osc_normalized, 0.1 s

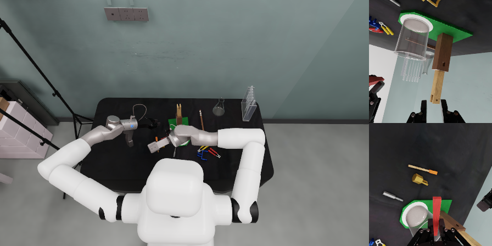R 422 66 188, 43 25 -87, 75 43 50, 9. L 503 141 207, 42 -76 -50, 78 58 -22, 23. Camera -128 -15 1243, 52 0 -85, 2 -100 2

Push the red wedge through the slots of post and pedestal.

[0.000, 0.000, 0.000, -0.002, -0.004, 0.001, 1.00, -0.020, 0.004, 0.004, -0.106, -0.028, -0.046, 0.37]
